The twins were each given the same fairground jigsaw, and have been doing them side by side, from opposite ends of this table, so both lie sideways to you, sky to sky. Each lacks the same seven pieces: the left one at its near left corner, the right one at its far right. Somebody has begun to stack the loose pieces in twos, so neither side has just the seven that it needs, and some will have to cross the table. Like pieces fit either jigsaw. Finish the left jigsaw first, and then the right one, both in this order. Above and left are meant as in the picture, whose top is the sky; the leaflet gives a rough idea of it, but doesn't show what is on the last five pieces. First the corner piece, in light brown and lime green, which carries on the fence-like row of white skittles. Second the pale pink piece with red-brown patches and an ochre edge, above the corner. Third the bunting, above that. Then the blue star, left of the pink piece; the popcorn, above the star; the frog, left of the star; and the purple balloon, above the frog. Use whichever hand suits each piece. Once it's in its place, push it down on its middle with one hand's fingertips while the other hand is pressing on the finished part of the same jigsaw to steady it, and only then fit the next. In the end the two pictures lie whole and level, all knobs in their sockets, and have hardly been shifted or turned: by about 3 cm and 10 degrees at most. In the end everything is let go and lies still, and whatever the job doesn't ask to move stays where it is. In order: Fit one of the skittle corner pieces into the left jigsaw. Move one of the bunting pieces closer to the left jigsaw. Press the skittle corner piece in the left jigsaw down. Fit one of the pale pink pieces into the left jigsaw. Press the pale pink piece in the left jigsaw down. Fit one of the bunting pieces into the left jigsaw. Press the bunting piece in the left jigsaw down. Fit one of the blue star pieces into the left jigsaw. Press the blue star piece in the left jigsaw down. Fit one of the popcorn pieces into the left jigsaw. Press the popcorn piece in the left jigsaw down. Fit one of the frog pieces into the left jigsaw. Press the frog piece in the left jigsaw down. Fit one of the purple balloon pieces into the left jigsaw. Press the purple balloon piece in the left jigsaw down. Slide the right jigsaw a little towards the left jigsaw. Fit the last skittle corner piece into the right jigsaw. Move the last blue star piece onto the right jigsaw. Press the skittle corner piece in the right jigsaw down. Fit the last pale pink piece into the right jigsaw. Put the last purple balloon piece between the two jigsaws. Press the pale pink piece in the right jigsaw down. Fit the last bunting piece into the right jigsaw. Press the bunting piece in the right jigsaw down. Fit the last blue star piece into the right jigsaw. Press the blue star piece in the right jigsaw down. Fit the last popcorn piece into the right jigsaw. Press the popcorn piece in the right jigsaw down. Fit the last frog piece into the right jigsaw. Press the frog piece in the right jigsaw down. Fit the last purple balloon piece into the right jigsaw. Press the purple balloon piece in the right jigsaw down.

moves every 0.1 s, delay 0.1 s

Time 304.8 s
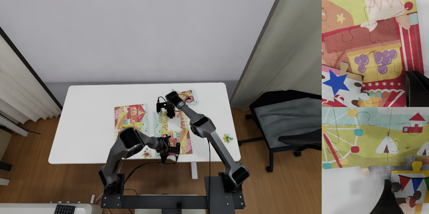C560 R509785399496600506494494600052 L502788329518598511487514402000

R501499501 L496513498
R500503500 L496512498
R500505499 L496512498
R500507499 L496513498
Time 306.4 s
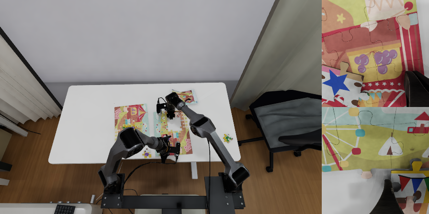C560 R509787398496600506494494600051 L502788329518598511487514402000

L496513498
L496513498
L496512498
L496513498
L496513498
L496513498
L496513498
L496512498
L496512498
R500500500500499500514 L496513498
R500500500500499500507 L496513498
L496513498
L496512498
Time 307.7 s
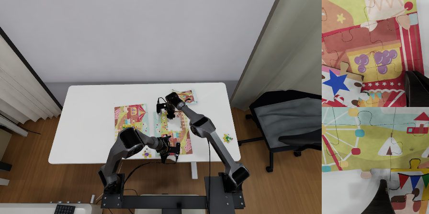C560 R509787398496600506494494600060 L502788329518598511487514402000

L496512498
L496513498
L496513498
R500494500 L496512498
R500488500 L496512498
R494488503501500501500 L496513498
R487489506503501503500 L496513498
R488493505502501502460 L496513498
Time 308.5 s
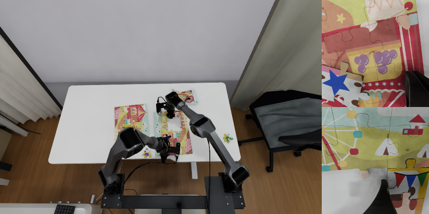C560 R508785399495600507493492599059 L502788329518598511487514402000

R493500501501501501460 L496513498
R498505498499501500460 L496513498
R500506498499501500474 L496512498
R501509499499501500489 L496512498
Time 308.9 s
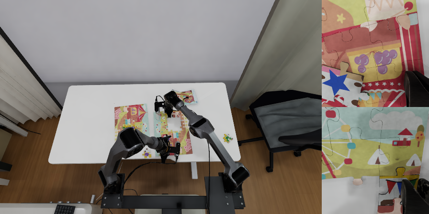C560 R506785400494599509493490599000 L502788329518598511487514402000

R500511500 L496513498
R500511499 L496513498
R501509499 L496512498
R502507497499501500500 L496512498
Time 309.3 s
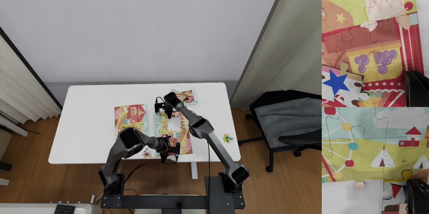C560 R506788400494599508493491599000 L502788329518598511487514402000

R503507496498501499500 L496513498
R503507495497501498500 L496513498
R504509494497501498500 L496512498
R504511494497501498500 L496513498
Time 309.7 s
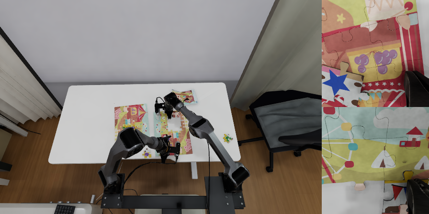C560 R506788400494599508493491599000 L502788329518598511487514402000

R505514493496501498500 L496513498
R506514492496501498500 L496512498
R505514493496501498500 L496512498
R505514493496501498500 L496513498
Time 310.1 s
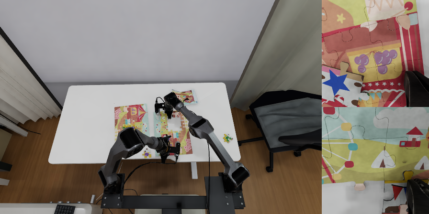C560 R506788400494599508493491599000 L502788329518598511487514402000

R505514492496501498500 L496513498
R505514493497501498500 L496513498
R505514493496501498500 L496512498
R505513492496501498500 L496512498
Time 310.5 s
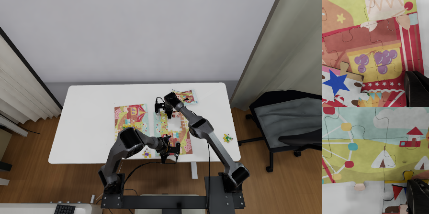C560 R506788400494599508493491599000 L502788329518598511487514402000

R505512493497501498500 L496513498
R505512494497501498500 L496513498
R505511495497501498500 L496513498
R504511494497501498500 L496512498
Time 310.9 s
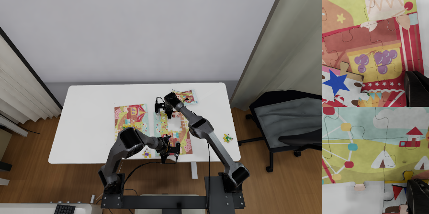C560 R506788400494599508493491599000 L502788329518598511487514402000

R504511494497501498500 L496512498
R505511494497500498500 L496513498
R504511494497500498500 L496513498
R505511494497500498500 L496513498
R505511494497500498500 L496513498
R504511494497500498500 L496512498
R505511494497500498500 L496513498
R505511495497500498500 L496513498
R505511494497500498500 L496513498
R506519492496500497500 L496512498
R507525491495500496500 L496512498
R508529490495500496500 L496513498
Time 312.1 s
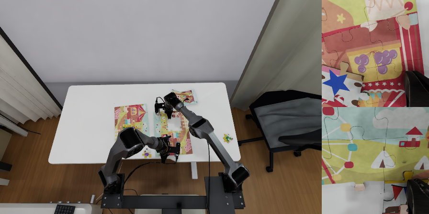C560 R506788400495600508494492599000 L502788329518598511487514402000

R508529490495500496500 L496513498
R508528489495500496500 L496512498
R508528489495500496500 L496513498
R508528489495500496500 L496513498
R508528489495500496500 L496512498
R506519491496500497500 L496512498
R504509494497500498500 L496513498
R504510494497500498500 L496513498
R504511494497500498500 L496513498
R504511494 L496513498
R504511494 L496512498
R504511494 L496512498
R504511494 L496513498
R504511494 L496513498
R504511494 L496512498
R504511494 L496512498
R504511494 L496513498
R504511494 L496513498
R504511494 L496513498
R504511494 L496512498
R502501497499500500500 L500503501500500500500
R500492500501500501500 L505494504501500498500
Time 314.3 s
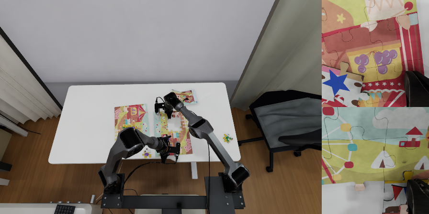C560 R506788400495600508494492599000 L502788329518598511487514402000

R500485500 L504488504
R501479500 L503482503
R500476500501500500540 L503478503
R500473501502500501540 L503478503
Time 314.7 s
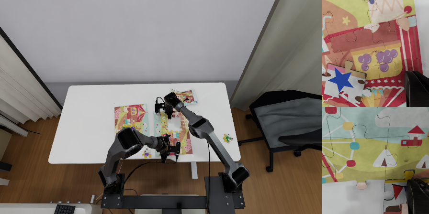C560 R507788399495600507494493600005 L503784329518598512486514402000

R498474504501523504540 L503485502
R495474507501547507537 L504491503
R494475509500565509524 L505496503
R493475510500571509510 L505497503
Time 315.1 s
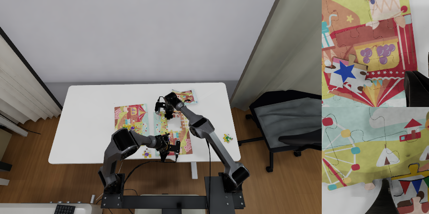C560 R508787397497600504532497595066 L502781329517598511486514402000

R493477510500572509500 L505497504
R493479508500573509500 L505497504
R493475494499557506500 L505497503
R492471480497540503500 L503498502
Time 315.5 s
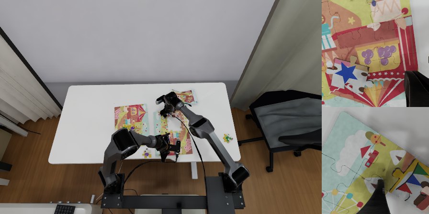C560 R507787396497600504590501543067 L503780329518598512486514402000

R489469469499527503500 L502499501
R486469466501523504500
R486472480504517505500
R486476480505516505500
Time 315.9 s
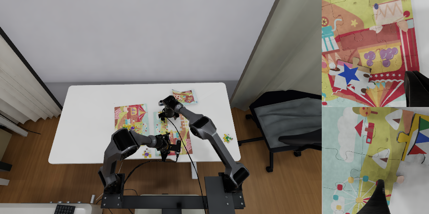C560 R507784384502600498598499520067 L503780330519598512487515402000

R487478477505518505500
R487479481504515505500
R486481479504516505500 L491500495
R487482476504517505500 L483500490500500501500
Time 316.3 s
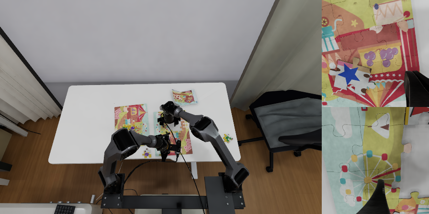C560 R506784373502600497600498501067 L503780330519597512487515402000

R487482480504515505500 L482501489
R486484477504516505500 L479502487499500501500
R486486474504517505500 L478501487
R486487478504516505500 L481501488500501501500
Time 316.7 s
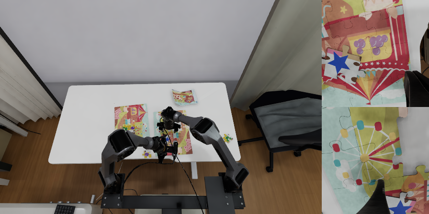C560 R506784361503600496598496482067 L497779326518598511487513402000

R486489479504515505500 L482501489
R486489482504513505500 L483501490
R487489484504513505500 L484501491500501501500
R486489488504511505500 L486501492
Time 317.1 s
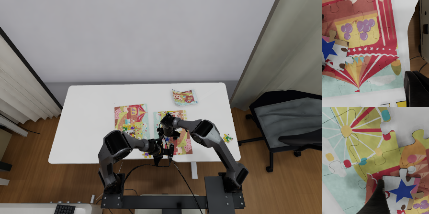C560 R505786353504600495595495469067 L492779323517598511487513402000

R487487495504508505500 L490501494
R488488500504504505500 L490501494
R489489503504501505500 L489502494
R490490504503499504500 L489502493
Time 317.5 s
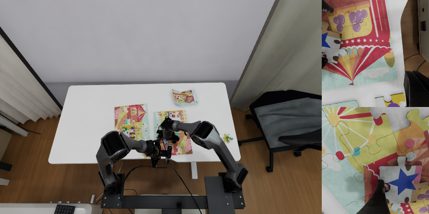C560 R504787350503600497592496460067 L489779321516598510487512402000

R490492503503499504500 L489502494500501501500
R490493503503499504500 L490501494
R490494502503499504500 L490501494
R491495501503498503500 L490502494
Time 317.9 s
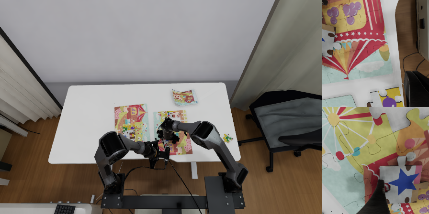C560 R504787350502600497592497460067 L486779319516598510487512402000

R491495502503498503500 L493502495
R491494502503498503500 L496502497
R491494502502498503500 L498501498
R491494502502498503500 L498501498
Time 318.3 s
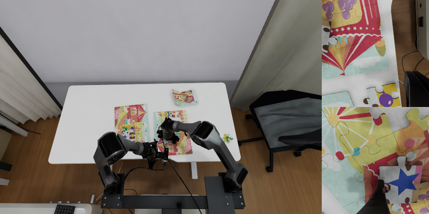C560 R504787350502600497591497460067 L485779318515598510487512402000

R491494502502498503500 L498501498
R491495502502498503500 L497502498
R493495502502499503500 L498501499
R496495502
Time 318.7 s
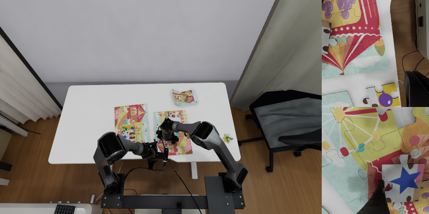C560 R502787349501600498592499461067 L485779318515598510486512402000

R499496503
R500495503
R500495503
R500496503
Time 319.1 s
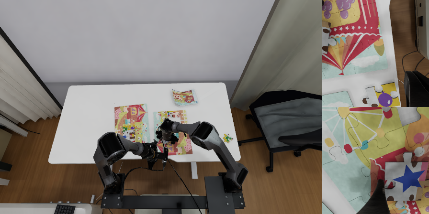C560 R502787349500600499592500462067 L484779318515598510486512402000

R500497502
R500498502
hold
hold
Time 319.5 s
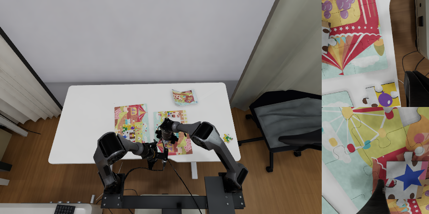C560 R501786349499600499592500462067 L484779318516598510486512402000

hold
R498503501
R497505501
R496507501
R499509499500499499500
R502509497
R503508497
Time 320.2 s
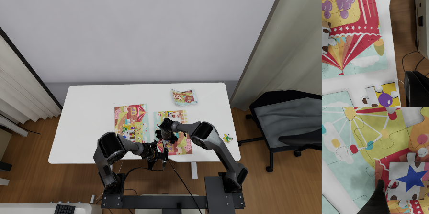C560 R501787350499600500592501462067 L484779318516598510486512402000

R503507498
R503506498499500498495
R503506498499500498495
R503506498499500498495
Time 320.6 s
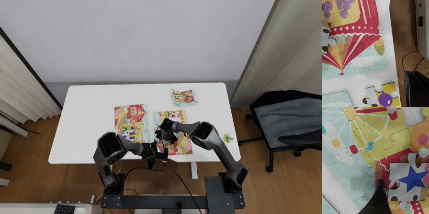C560 R501787350499600500592501462064 L484779318516598510486512402000

R502506498499500499495
R502505499499500499495
R501502500500500499495
R501502499500500500495
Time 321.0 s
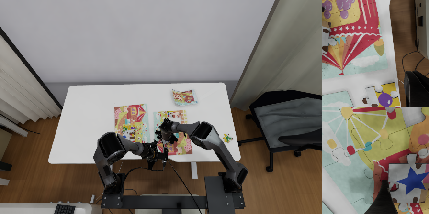C560 R501788350499600499592500462057 L484779318516598510486512402000

R501502499500500500495
R501502500500500499495
R502501499499499499495
R501501499500500499508
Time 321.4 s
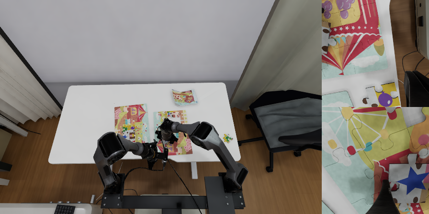C560 R501788350499600499592501462056 L484779318516598510486512402000

hold
hold
hold
R500494500 L500500500499500500508
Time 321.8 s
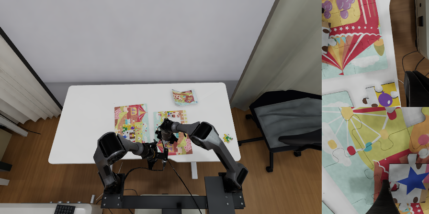C560 R501788350499600500592501461056 L484779318516598510486512402000

R500487501500499500500
R507482512500495500500
R513477524500492501500
R514475529501491502500
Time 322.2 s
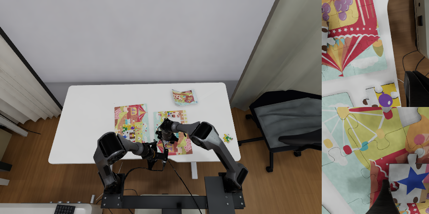C560 R503787351501600498594498465056 L485779318516598510484512402000

R515476533502491502500 L513501508500499499500
R514479532502491502500 L525502516
R515481533501490502500 L535504522501499499500
R509483524501492502500 L526505516
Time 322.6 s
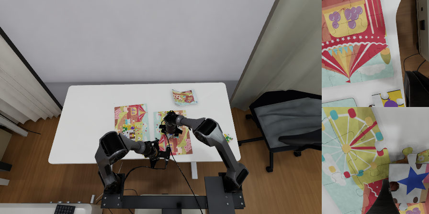C560 R509783360501600499596499472056 L490779321517598510486513402000

R511485525501492502500 L525508515501500500500
R513487526501492502500 L527512517
R514487530501490501500 L533514521501500499500
R511490523501493501500 L525511515
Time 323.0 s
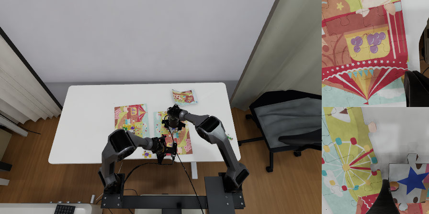C560 R513781368500600500598499481056 L499781327518598512487514402000

R513492525500492501500 L512512507
R516493530500490501500 L503513502
R516493530500490501500 L501513500
R518496534500489501500 L502510501
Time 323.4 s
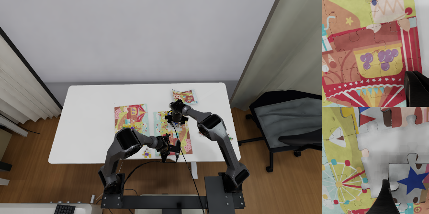C560 R518780377501600500600499490056 L503784329518598512487514402000

R516500532500488501500 L503507502
R513501530500488502500 L502506502
R508499519500492502500 L502505502
R499501506501495502500 L502505502
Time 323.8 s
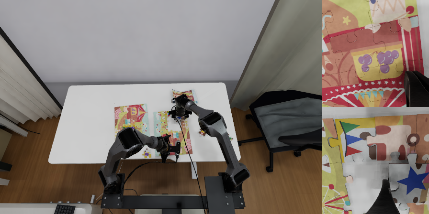C560 R525782387501600499600499502056 L503786329518598512487514402000

R492503497501496502500 L502505501
R488505494501496502500 L502505501
R488503495501497502500 L502506501
R491499498501498502500 L502507501
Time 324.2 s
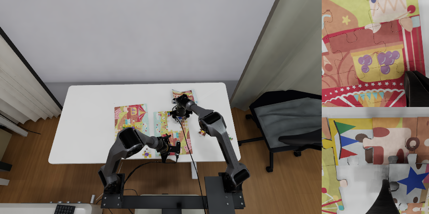C560 R525785387502600498600498505056 L503787329518598512488514402000

R493496500 L500508500500501501500
R494495501 L498509499
R494494501 L497509498499501502500
R494494501 L495511496498501503500
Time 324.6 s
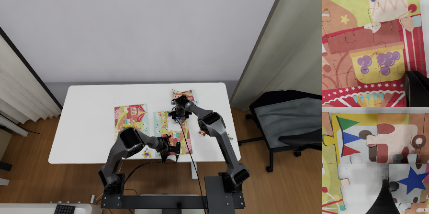C560 R525785386502600498600498506056 L503788330518598512488514402000

R495495501 L493513495498501503500
R496495501 L493513495498501503500
R498495501 L493513495498501503500
R499496501 L494513495498501503500
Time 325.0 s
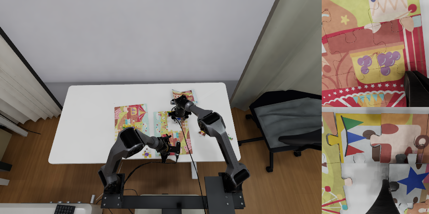C560 R524785386501600499600499507056 L503788330518598512487514402000

R499497501 L494513495498501503500
L494513495498501503500
L493513495498501503500
L493513495498501503500
L493513495498501503500
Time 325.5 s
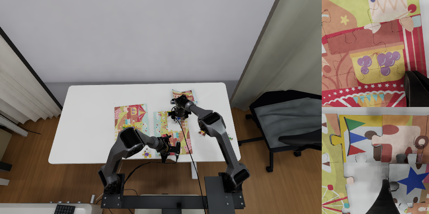C560 R523784386500600499600500507056 L503788330518598512487514402000

L494513495498501503500
L494513495498500503500
L494513495498500503500
L493513495498500503500
L493513495498501503500
L493513495498501503500
R499503499 L493513495498501503500
R498506498 L494513495498500503500
R497508497 L494513495498500503500
R497510496 L493513495498500503500
R498512495 L493513495498501503500
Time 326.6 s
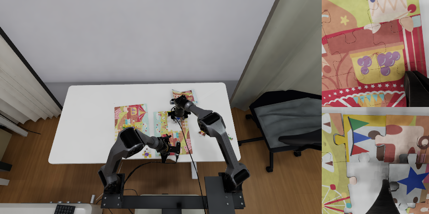C560 R522784386500600500600500508056 L503788330518598512487514402000

R499513495 L493513495498501503500
R500512496 L493513495498501503500
R501510497 L494513495498500503500
R502509497 L494513495498500503500
